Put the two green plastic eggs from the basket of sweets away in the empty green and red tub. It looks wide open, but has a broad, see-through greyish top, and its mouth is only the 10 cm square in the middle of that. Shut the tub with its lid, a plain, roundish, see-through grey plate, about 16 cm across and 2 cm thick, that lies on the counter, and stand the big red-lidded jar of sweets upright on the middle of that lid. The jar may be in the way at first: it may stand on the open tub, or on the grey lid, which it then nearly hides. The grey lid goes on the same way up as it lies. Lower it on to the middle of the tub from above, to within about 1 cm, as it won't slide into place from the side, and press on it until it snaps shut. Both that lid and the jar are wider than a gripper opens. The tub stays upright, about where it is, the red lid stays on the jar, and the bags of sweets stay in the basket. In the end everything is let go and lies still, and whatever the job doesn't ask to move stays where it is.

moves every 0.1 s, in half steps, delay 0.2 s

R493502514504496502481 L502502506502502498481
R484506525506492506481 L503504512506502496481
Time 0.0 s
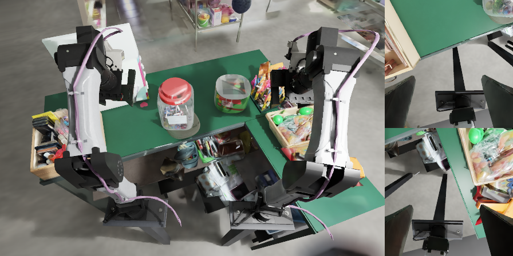C557 R573634362499588547600500502087 L437635366501590543600501496087

R469510546511484511489 L510508527513504491489
R454512561515476515500 L516508535517508487500
R445514568517472519500 L523506540523510482500
R441516566517470521500 L527502544528512478500
R439514566517468521500 L529500542530514476500
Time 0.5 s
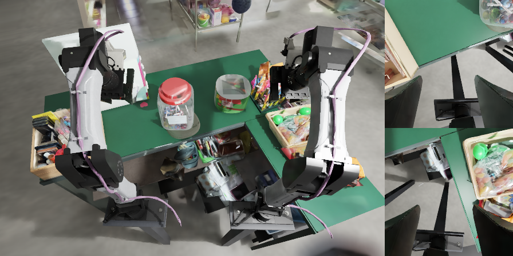C557 R570636370494585553600503507069 L438639371504588548600498494069

R437514564517468521500 L531498540532514476500
R434512562517466521500 L532496534532516476500
R428514555517464521500 L534494528532518478500
R424512553519462521500 L532490526532520478500
R420512551521460521500 L534490524532522478500
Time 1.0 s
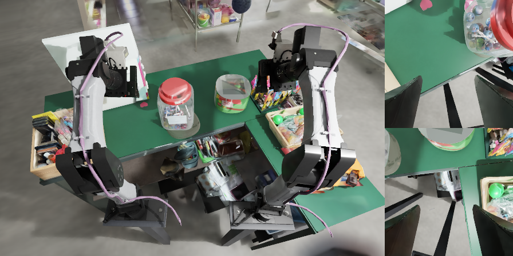C557 R562639385476576561596511524069 L442643383518576562598488486069

R420510549521458521500 L533490520532522478500
R419512547519458521500 L535490514531522480500
R415512540519456521500 L534488508531524482500
R412514532520454523500 L534486504531526482500
R408514526520452523500 L532486500531526484500
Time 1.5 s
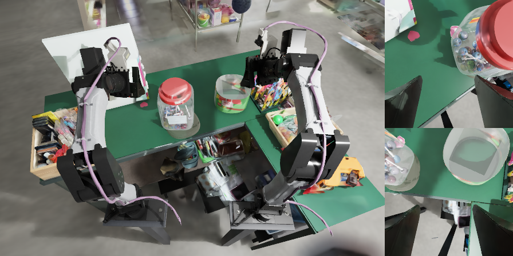C557 R549642398455562564588516546069 L446646390533559573594481472069

R408512524520452523500 L534488496531526484500
R407514516521450521500 L535488488531528486500
R409516506521450521500 L533488484529528486500
R412518496521450521500 L534490478529530488500
R412518492523448520500 L534494472529530490500
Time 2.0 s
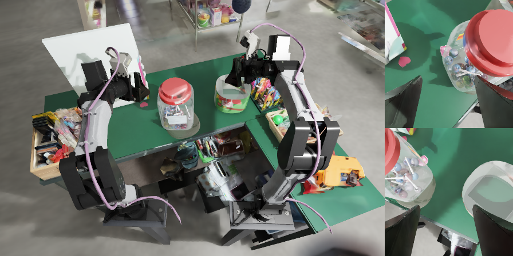C557 R534645406433545559571516569069 L450648393548541578588481456069

R415520484521448519500 L534496466529530492500
R417522478521448519500 L533498462529530492500
R424524469519450517500 L531500460528530494500
R432524465517452515500 L529502458522528496500
R446518466513462513500 L525498464516522495500
